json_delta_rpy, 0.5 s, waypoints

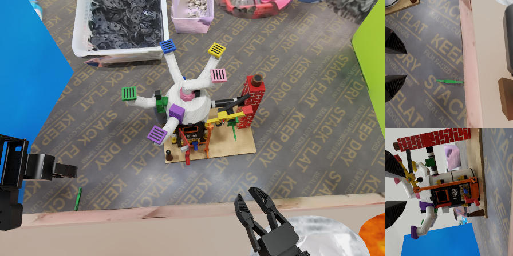R 292 -128 178, 88 47 -9, -45 88 17, 34. L 356 323 151, 19 -21 -96, 7 98 -20, 32. Camera 146 3 873, 42 0 -91, 0 -100 0

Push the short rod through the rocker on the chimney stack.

{"right": {"position": {"x": -0.2, "y": 0.0, "z": -1.0}, "rotation": {"roll": 0.0, "pitch": 0.1, "yaw": 0.0}}, "left": {"position": {"x": -27.2, "y": 13.8, "z": -105.2}, "rotation": {"roll": 13.7, "pitch": 12.2, "yaw": 1.1}}}
